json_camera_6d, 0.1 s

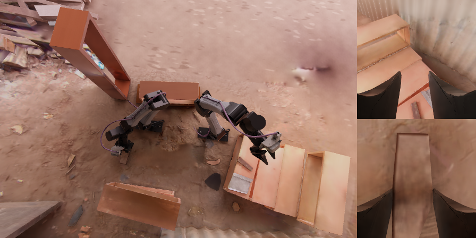R -348 212 1282, -11 89 44, -98 -16 8, 54. L 390 173 827, 59 80 -13, -81 57 -15, 39. Camera 1340, 0 -23 -97
{"right": {"position": [-0.348, 0.212, 1.282], "rotation": [-0.143, 0.424, -0.894, -0.984, -0.159, 0.082], "gripper": 0.054}, "left": {"position": [0.390, 0.173, 0.827], "rotation": [0.046, -0.194, -0.980, -0.806, 0.573, -0.151], "gripper": 0.039}}

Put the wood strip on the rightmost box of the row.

{"right": {"position": [-0.356, 0.214, 1.267], "rotation": [-0.116, 0.408, -0.906, -0.985, -0.166, 0.052], "gripper": 0.013}, "left": {"position": [0.390, 0.173, 0.827], "rotation": [0.046, -0.194, -0.980, -0.806, 0.573, -0.151], "gripper": 0.038}}
